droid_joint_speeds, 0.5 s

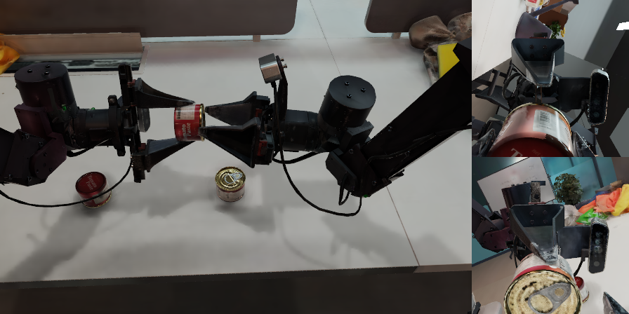R joints 28 106 40 77 -57 29, 299 17 189, 8 99 9, 93 -4 -37, 87. L joints -16 94 37 49 65 -101, 307 53 183, 14 -99 -6, 37 0 93, 52. Camera -91 -8 533, 68 -2 -73, -3 -100 0

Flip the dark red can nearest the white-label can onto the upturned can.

[-0.19, -0.49, 0.26, -2.06, -0.06, -1.17, 0.00, 0.35, -0.22, 0.61, -2.58, -0.16, 1.81, 0.56]
